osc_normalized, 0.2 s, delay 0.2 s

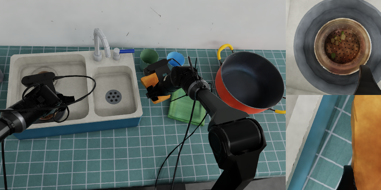R 402 -190 86, 25 14 -96, 47 -88 -1, 64. L 328 174 124, 35 10 -93, 24 -97 -1, 30. Camera 7 -5 866, 43 -15 -89, -6 -99 13

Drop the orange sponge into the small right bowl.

[-0.006, 0.033, 0.144, 0.004, -0.001, -0.007, 0.53, 0.000, 0.000, 0.000, 0.000, 0.000, 0.000, 0.40]
